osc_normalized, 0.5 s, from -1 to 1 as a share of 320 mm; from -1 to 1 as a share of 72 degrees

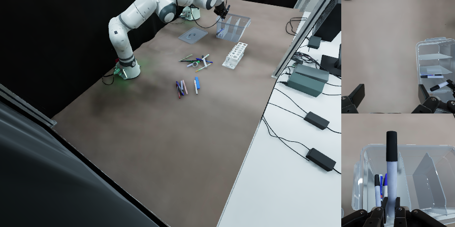R 405 297 184, 22 51 -83, 98 -12 19, 15. L 550 524 478, -1 7 -100, -7 -99 -7, 88. Camera 854 -1146 862, -34 44 -83, 83 55 -6

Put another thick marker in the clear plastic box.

[-0.001, 0.000, 0.000, 0.002, -0.001, 0.000, 1.00, 0.000, 0.000, 0.000, 0.000, 0.000, 0.000, -1.00]
